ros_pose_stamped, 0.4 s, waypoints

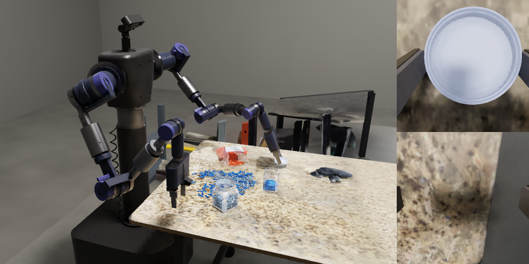R 415 -466 113, 0 0 -100, 3 -100 0, 90. L 711 224 39, 41 5 -91, 11 -99 0, 69. Camera 937 -1677 874, -32 88 -34, 94 34 0
right_pose: {position: {x: 0.4148, y: -0.4665, z: 0.1129}, orientation: {x: -1.000, y: -0.014, z: 0.001, w: 0.002}}
right_gripper: {position: 0.0896}
left_pose: {position: {x: 0.7109, y: 0.2242, z: 0.0390}, orientation: {x: -0.977, y: -0.053, z: -0.208, w: 0.013}}
left_gripper: {position: 0.0694}

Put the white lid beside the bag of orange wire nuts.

right_pose: {position: {x: 0.4140, y: -0.4653, z: 0.1111}, orientation: {x: -1.000, y: -0.014, z: 0.001, w: 0.003}}
left_pose: {position: {x: 0.5857, y: 0.1860, z: 0.0976}, orientation: {x: -0.971, y: -0.062, z: -0.221, w: 0.064}}
left_gripper: {position: 0.0656}
